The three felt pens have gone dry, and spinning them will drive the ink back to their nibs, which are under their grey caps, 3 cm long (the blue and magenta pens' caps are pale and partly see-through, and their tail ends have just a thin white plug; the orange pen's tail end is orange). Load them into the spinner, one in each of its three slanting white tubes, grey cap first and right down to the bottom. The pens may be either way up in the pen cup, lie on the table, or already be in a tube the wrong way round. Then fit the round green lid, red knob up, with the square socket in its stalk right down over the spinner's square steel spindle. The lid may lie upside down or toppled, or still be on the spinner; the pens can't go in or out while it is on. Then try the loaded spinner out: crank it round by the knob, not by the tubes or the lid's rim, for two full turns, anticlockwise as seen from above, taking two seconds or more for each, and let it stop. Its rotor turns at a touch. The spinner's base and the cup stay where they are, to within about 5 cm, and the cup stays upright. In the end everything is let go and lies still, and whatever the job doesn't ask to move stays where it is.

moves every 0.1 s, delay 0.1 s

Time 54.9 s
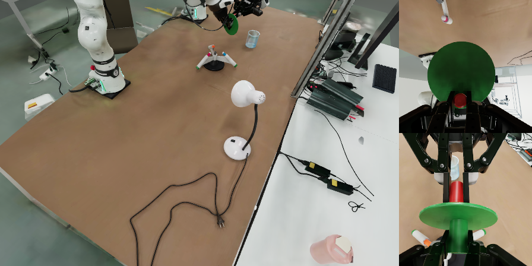C553 R552650555548578540565499424029e416556503 L556637559431542441565500424019e540563690

L500501500500500500482
L500501500500500500482
R500500500500500500517 L500501500500500500482
R500499499500500500517
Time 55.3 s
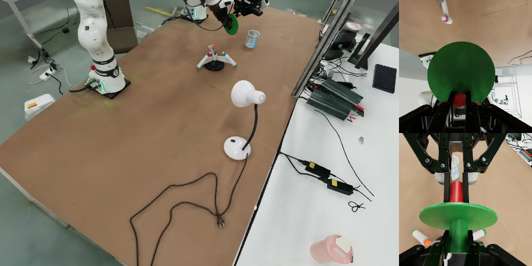C553 R552650555548578540565499424029e416556503 L556637559431542441565500424019e540563690

R497494497500500500529
R494490495500500500521 L501500500
R484480487500500501512
R478472480
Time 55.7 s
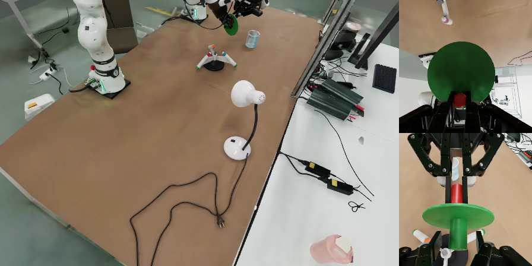C553 R550646553548578540565499424055e413555502 L557638559431542441565500424019e540563690

R470482464495500506500 L499500501500500497490
R466498454490500511500 L498502502499500494490
R466514446487500515500 L494507505497501482490
R467514447487500515500 L491513507496502472490
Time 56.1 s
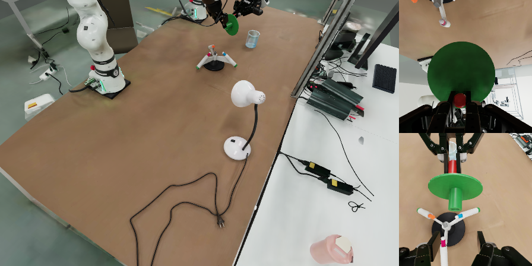C553 R537641537539586533565499424057e401551498 L556639559434546440564493424018e538561691

R466515446487500515500 L488514507497503467490
R467516446487500515500 L487515508498505466490
R467515448488500514500 L491517509500506465490
R469514449488500514500 L490516509501507465490
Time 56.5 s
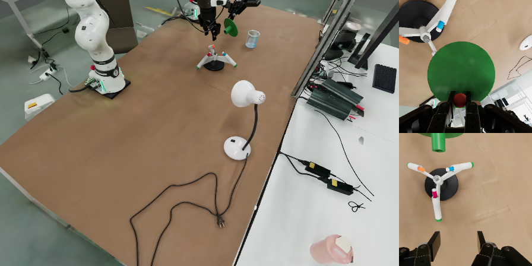C553 R523648515518597516566500424057e396550496 L552644562459569441547460421018e528556698

R474511459489500511500 L489515508503509466490
R479509467491500509500 L491516509505509467490
R487505480495500505500 L493516509508510467490
R491504486497500504500 L494512509509509471490
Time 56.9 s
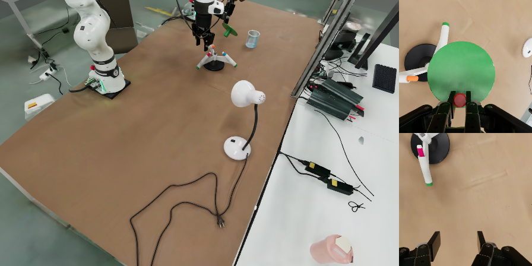C553 R512652498503600502565500424057e395550495 L547651565489584447511448415018e521553703

R497501495 L496507505507506480490
L490516509507505482490
L490517509505504487490
L482523511506505485490
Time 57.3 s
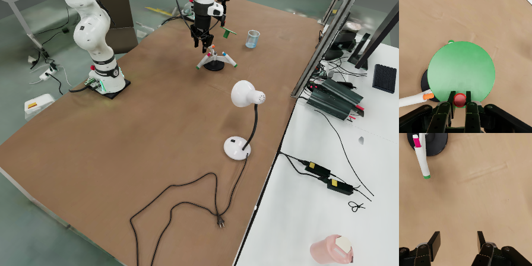C553 R511652496500600500566500425057e395550495 L543657568510589456487457410018e519553703

L491514507505505488490
L484524510507504486490
L478532512510508483490
L480537505507504487490
